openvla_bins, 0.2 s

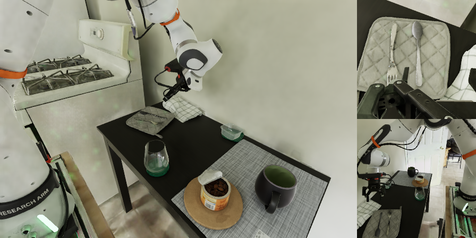R -52 -113 891, -59 49 65, 42 -50 76, 81. Camera 518, 1 -85 -53

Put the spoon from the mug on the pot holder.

128 129 129 128 128 128 254
